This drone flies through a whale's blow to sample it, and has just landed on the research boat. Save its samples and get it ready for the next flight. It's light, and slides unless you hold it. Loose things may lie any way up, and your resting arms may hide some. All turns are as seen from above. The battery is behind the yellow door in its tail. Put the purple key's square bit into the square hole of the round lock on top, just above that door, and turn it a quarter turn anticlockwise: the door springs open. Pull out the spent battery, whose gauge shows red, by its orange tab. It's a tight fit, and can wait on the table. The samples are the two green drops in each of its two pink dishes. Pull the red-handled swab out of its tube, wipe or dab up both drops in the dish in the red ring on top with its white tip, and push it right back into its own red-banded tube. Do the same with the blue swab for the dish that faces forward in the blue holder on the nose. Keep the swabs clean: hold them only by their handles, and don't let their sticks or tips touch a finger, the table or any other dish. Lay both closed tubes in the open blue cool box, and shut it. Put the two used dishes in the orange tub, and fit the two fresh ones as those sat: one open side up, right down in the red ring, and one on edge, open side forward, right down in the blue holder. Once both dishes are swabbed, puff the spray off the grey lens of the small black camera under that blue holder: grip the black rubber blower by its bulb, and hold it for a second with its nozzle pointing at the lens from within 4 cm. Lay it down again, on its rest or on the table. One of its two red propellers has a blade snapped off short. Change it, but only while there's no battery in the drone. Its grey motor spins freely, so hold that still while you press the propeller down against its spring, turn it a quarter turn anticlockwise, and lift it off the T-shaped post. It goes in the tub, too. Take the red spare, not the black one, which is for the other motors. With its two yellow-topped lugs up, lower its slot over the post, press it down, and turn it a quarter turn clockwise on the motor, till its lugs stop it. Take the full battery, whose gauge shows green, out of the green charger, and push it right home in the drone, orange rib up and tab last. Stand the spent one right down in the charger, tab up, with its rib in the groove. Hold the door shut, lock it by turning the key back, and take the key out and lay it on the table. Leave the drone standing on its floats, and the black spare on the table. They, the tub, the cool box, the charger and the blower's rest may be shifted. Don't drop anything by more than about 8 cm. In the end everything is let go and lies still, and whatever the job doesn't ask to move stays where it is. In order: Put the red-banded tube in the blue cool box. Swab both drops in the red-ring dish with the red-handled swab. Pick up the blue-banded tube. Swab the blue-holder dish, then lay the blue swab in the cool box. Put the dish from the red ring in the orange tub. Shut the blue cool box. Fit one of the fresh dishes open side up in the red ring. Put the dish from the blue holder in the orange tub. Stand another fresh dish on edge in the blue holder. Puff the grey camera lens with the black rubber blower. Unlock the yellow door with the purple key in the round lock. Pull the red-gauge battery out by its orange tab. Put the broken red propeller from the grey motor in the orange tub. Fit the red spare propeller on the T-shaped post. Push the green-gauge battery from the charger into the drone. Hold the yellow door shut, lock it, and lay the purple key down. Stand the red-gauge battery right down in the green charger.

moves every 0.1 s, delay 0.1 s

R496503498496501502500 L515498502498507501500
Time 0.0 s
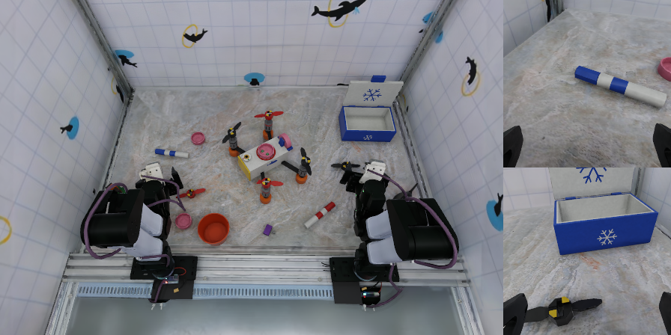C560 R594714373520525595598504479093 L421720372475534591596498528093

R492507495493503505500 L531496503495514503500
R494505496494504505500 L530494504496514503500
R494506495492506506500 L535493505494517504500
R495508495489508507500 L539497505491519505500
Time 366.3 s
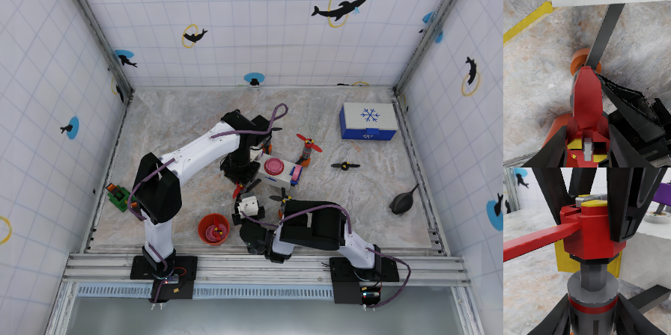C560 R492718353475507597597499525030 L493704351496599487589498454028

L499503501498507503490
L499500501498504503490
L499500501498503503490
L499500501498502503490
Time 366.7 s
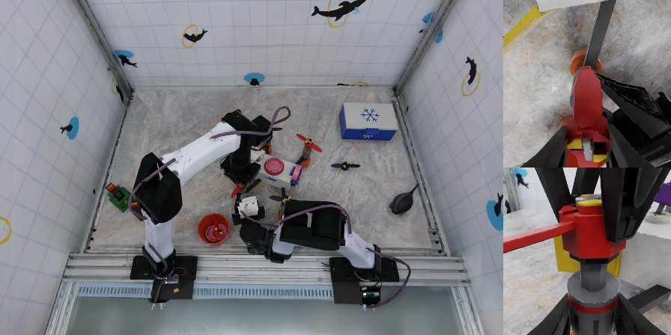C560 R492718353475507597597499525030 L493704351495599488585498447028

L499501501498501503490
L499502501498501503490
L499502501498501503490
L499502501498501503490
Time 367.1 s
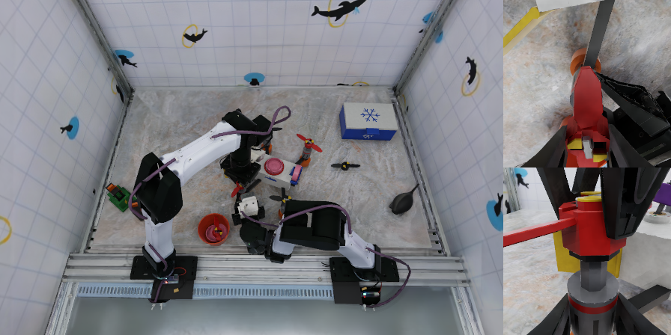C560 R492718353475507597597499525030 L493704351495599487585498447027

hold
hold
hold
hold
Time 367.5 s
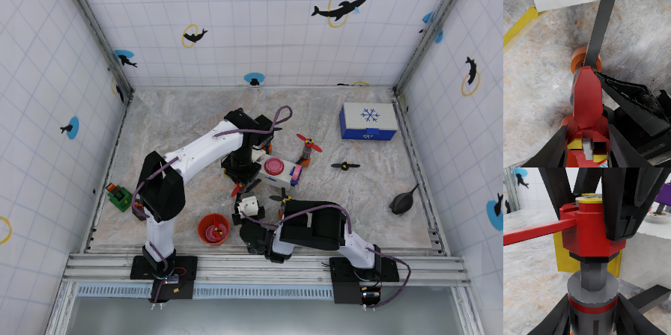C560 R492718353475507597597499525030 L493704351493599486584498446027

hold
L500501500500500501515
L500500500500500500515
R500500500500500500520 L500500500500500500514
R500501500500500500520 L501497500
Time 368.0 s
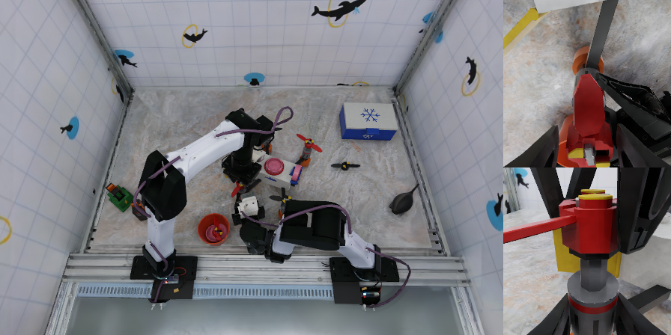C560 R492718353475507597597499525030 L492705351491599486584500446041

R500501500500500500518 L501486499503499496500
L502476499506499493500
R503500487499500504500 L502466499508498490500
R507499473499500504500 L503457499511498488500
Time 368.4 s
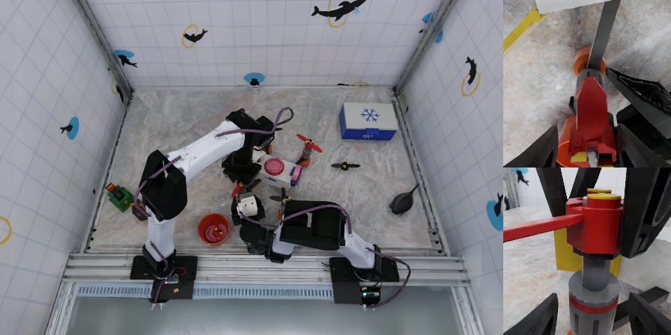C560 R492718352475507596597495526049 L492705352491599486584500446042

R511498463499501503500 L488456500511502488500
R517497462499503504500 L473461501510505490500
R518497478499505504500 L474472500507505493500
R518487488500504503500 L465484500504504497500
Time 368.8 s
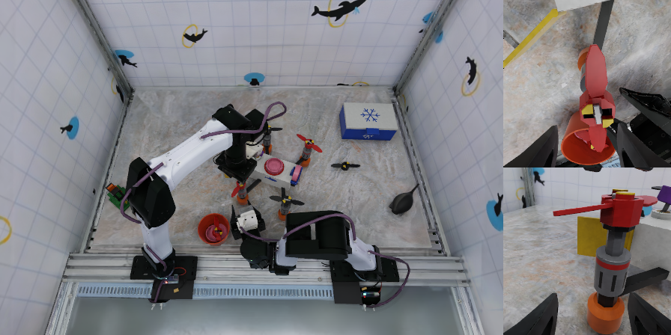C560 R491717340469507595595496531049 L489696352498600494582498443042

R517477494501502501500 L461492500502505499500
R515475496501501501500 L464494498501504499500
R512474497500499499500 L461492500502505499500
R510478499500498496500 L460493499502506499500
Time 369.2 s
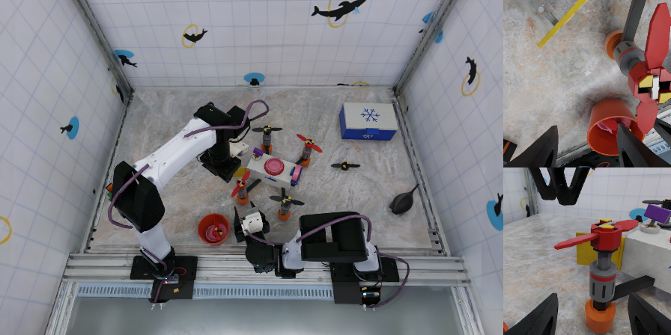C560 R494709337468505595595499532049 L478696353495600494580500440042

R510479499500497493500 L456495498501506500500
R509479501500495493500 L454497499501506501500
R510482504499494491500 L455497499500507501500
R510484506499493491500 L454498499500508502500
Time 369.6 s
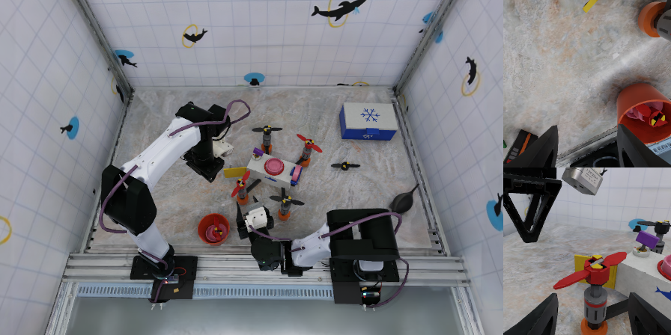C560 R496698336465505594594498535049 L465698354492599492577501436042

R511487508498493491506 L453498499500508502496
R512491511497494490506 L453497497500508503500
R513494511497494490500 L453496497500508503500
R513498511497494490505 L453495497500508503500
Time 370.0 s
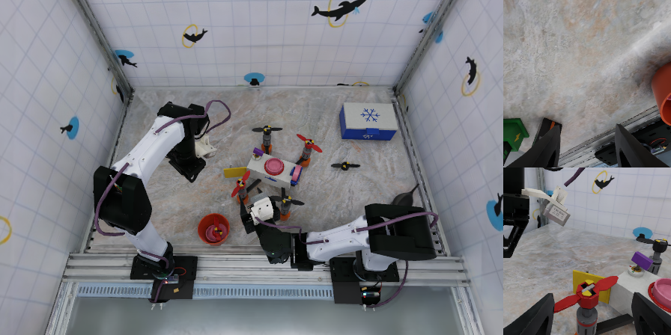C560 R500687338459507591591495541054 L448700356485598487572502431039

R513501510497494491505 L453495497500508503500
R512504510496494491500 L453494496499508504500
R512505509496495492500 L453493496499508504500
R513505509496495493500 L453493496498508505500
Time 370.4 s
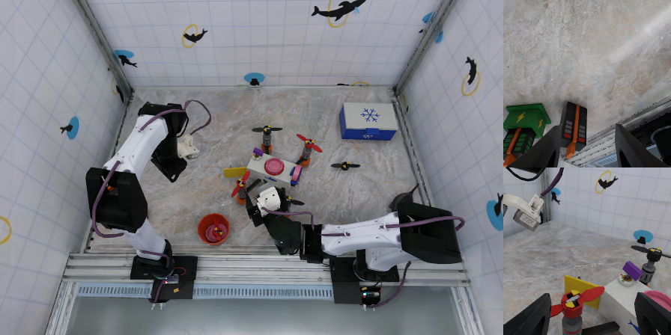C560 R504683341455511589588491546059 L433701357479597484568503426039

R513505509496495494500 L453493495497508505500
R513506510496495494508 L453494495497508505500
R513506510496495495508 L453494496496508505500
R512508509496495495500 L453495498495508506500
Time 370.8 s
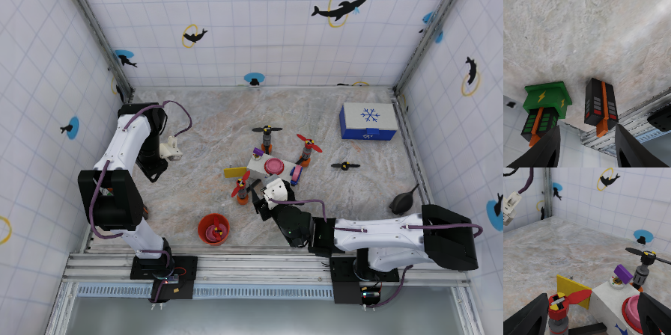C560 R508681344452515587586489549066 L418700356473594481563503422039

R513508509495494495500 L453496501495508506500
R513508509495494495500 L452495503497508506500
R513508509495494496500 L452493504498508506500
R514510509495493496508 L452496502497509508500
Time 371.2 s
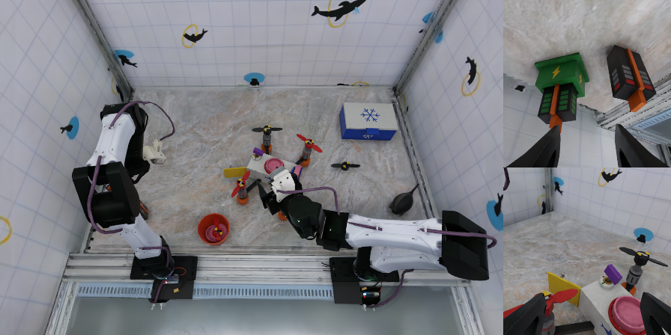C560 R512680347450518584584488553066 L405701355467591476558499419039

R515512510494492495508 L452500502495510509500
R513512508494493496500 L460502501496509508500
R515512508494491496500 L473500501498506506500
R517513509493489496500 L486498501501503503500
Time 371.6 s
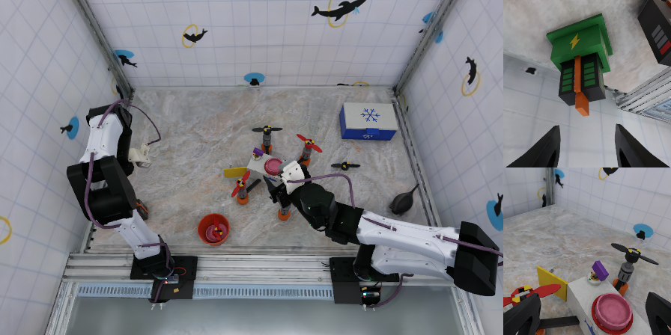C560 R518680351446524581581487558074 L391702356458587473550498414039

R524514512492487496508 L494497499
R524515510492484497508 L496498498
R524519505491481497508 L496498498
R522522500491478498505 L497498497
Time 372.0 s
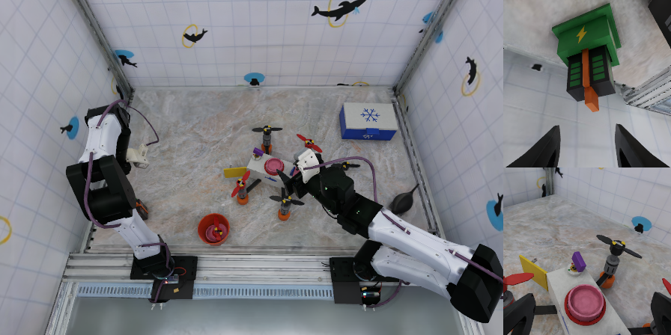C560 R531682359443530576577488563083 L390702356457586474548498412039

R520523495492476500507 L498498497
R517523492492474502500 L499498498
R513526489494474503500 L500498498
R511527489495474505500 L500497498
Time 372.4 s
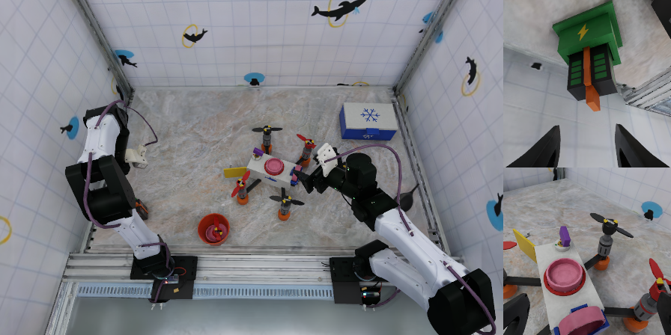C560 R542688361433536565567492574089 L390702356457586474549498413039

R509536488495474506500 L501497499
R508536490498475508500 L501496499
R501522490501480508500 L501496500
R497515492505483508500 L501497500
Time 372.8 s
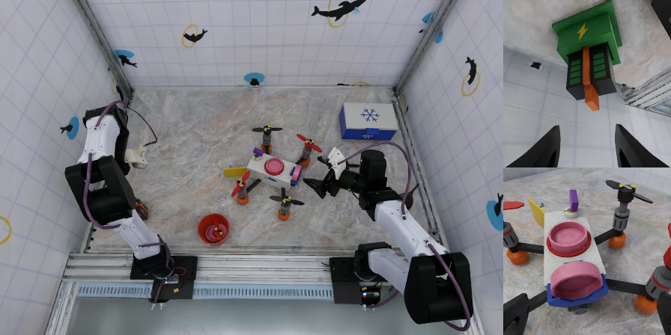C560 R547700360423539550555502583089 L390702356457586474549499413039

R496511495508486507500
R500516497506489506500
R501516498505491506500
R499510499505493505500
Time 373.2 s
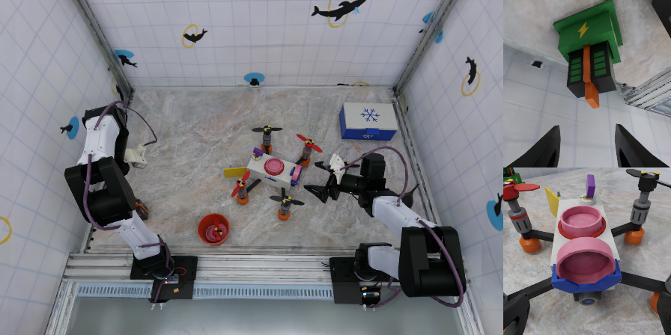C560 R547707359416534541544502590089 L390701356457587475549500413039

R497508499505495504500
R497506499504496504500
R497507498503497504500
R497508498502497503500
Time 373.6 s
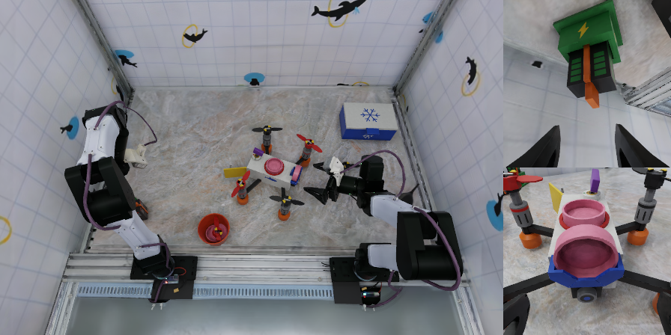C560 R547710360414532540542499591089 L390701356457587475549500413039

R497509498501497503500
R497508498500497503500
R497506497500498503500
R498503496500498503500
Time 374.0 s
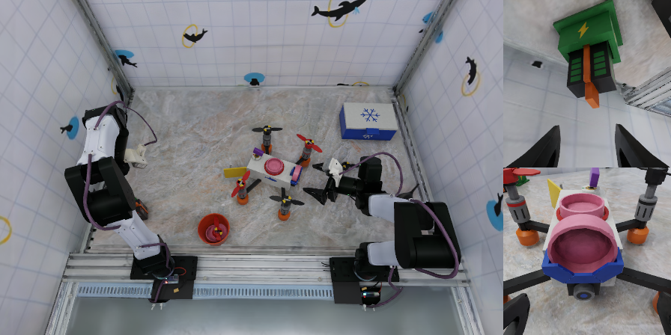C560 R547712360414531540542498591089 L390701356457587475549500413039

R498502496500498503500
R498502496499498503500
R498503495498498503500
R498504495497498503500
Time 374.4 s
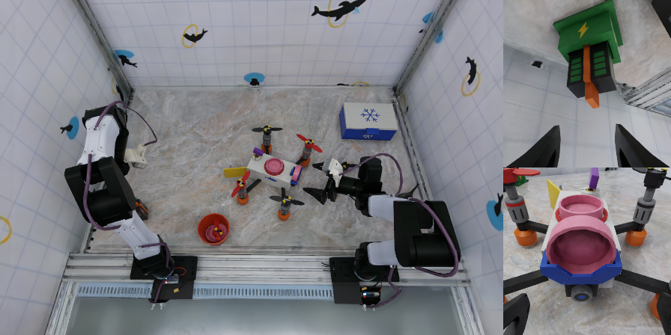C560 R546712361414530540541496591089 L390701356457587475549500413039

R498503495497498503500
R499501497498499502500
hold
hold
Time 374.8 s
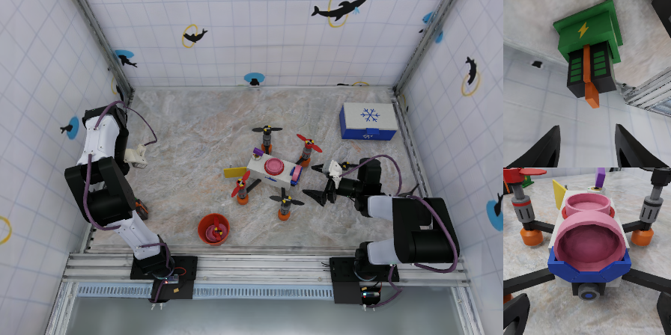C560 R546713359412529538540498592089 L390701356457587475549500413039

hold
hold
hold
R496501504501501500500 L495508498501500502500
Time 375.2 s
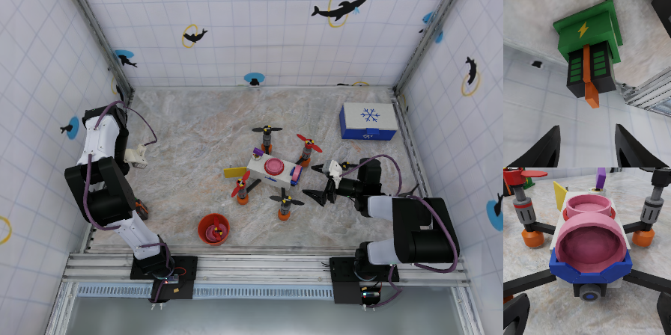C560 R546713359412529538540499592089 L390701356457587475549500413039

R492501507503501500500 L489515497503500503500
R488501509504501501500 L487523495502500503500
R487500512504502501500 L484524496502500502500
R488500514504503501500 L486520498501502502500
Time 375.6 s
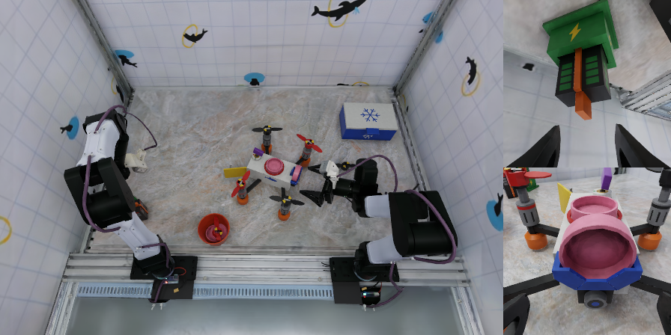C560 R542714359410527536537500593089 L388707353458587473552499414038

R488499516504504500500 L489517497500503501500
R486499517503505500500 L492511499500504501500
R485499518503505499500 L493507501500503502500
R490498518504506499500 L494503503501503502500
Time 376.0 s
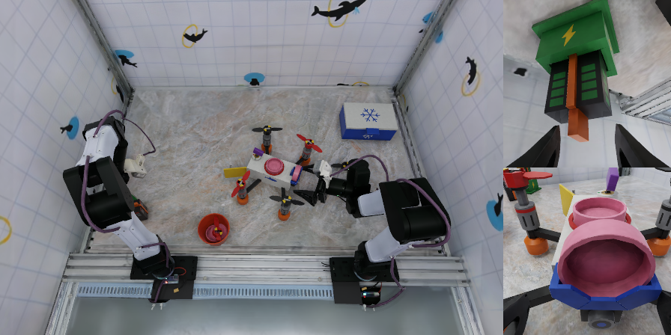C560 R538715360410526535536501593089 L387710351458587473551498414038

R492497520505506499500 L495503502501503502500
R492495521505506499500 L495503501501503502500
R490495520505505499500 L495503501
R491494520505505500500 L495501501
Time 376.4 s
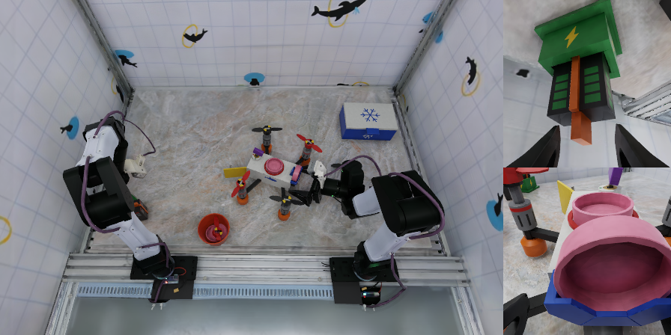C560 R535717361410527535537502593089 L387711352458587474550499414038

R490495518504503500500 L496500501
R490495516503502500500 L497500500
R490496514503501500500
R490496512
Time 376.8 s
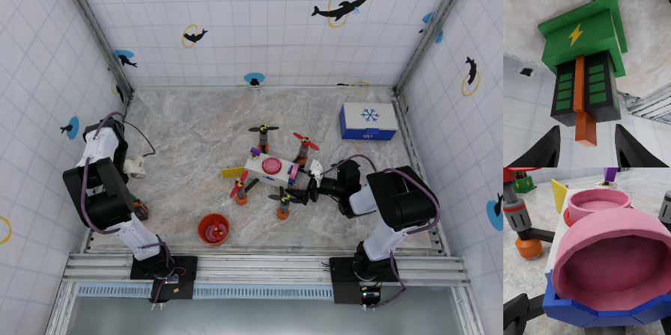C560 R532718363410527536538503593089 L386711352456586475549500413038

R492496511503502500500
R494494511503502500500
R496493512504502500500
R496494512504502499500
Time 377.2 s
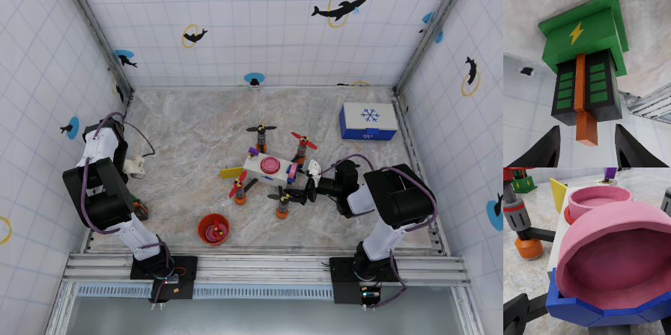C560 R531719363410527535538504593089 L385711352456586475549500413038

R496494512504502499500
R496494512504502499500
R497494510504501499500
R499496508
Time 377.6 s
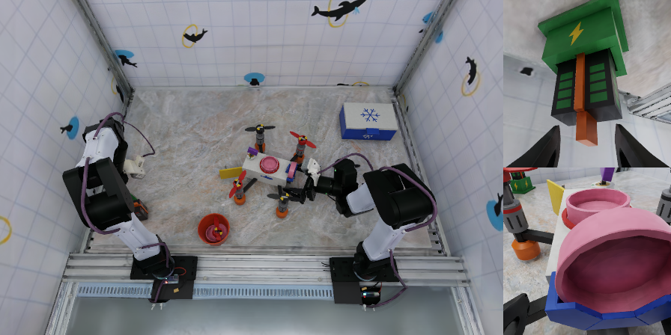C560 R530718364411527536538503592089 L385711352456586475549500413038

R500498504
hold
R501503499
R502503499
